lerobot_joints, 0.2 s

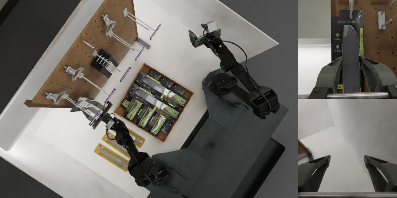R joints -29 -37 60 3 10 3, 288 -433 272, 75 -35 -56, -48 -87 -9, 69. L joints -16 17 34 -14 -81 9, 506 204 365, 89 -2 47, -2 -100 1, 37. Camera 251 54 1436, 3 -4 -100, -82 -57 0
{"right_j1.pos": -29.4, "right_j2.pos": -37.3, "right_j3.pos": 60.2, "right_j4.pos": 2.5, "right_j5.pos": 9.7, "right_j6.pos": 2.9, "right_grip.pos": 100, "left_j1.pos": -16.1, "left_j2.pos": 17.4, "left_j3.pos": 34.2, "left_j4.pos": -13.5, "left_j5.pos": -81.0, "left_j6.pos": 8.9, "left_grip.pos": 54}

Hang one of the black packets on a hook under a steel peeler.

{"right_j1.pos": -29.4, "right_j2.pos": -37.3, "right_j3.pos": 60.2, "right_j4.pos": 2.5, "right_j5.pos": 9.7, "right_j6.pos": 2.9, "right_grip.pos": 100, "left_j1.pos": -15.0, "left_j2.pos": 20.0, "left_j3.pos": 31.0, "left_j4.pos": -12.4, "left_j5.pos": -80.6, "left_j6.pos": 8.3, "left_grip.pos": 0}
